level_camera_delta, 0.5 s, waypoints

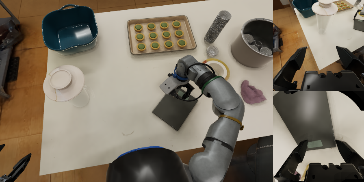R 179 631 258, 3 98 -20, -54 18 82, 79. L -338 459 7, 23 58 78, 96 -2 -27, 82. Camera 652, 0 92 38, 100 0 0

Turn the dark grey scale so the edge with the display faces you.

R548501469496524506501
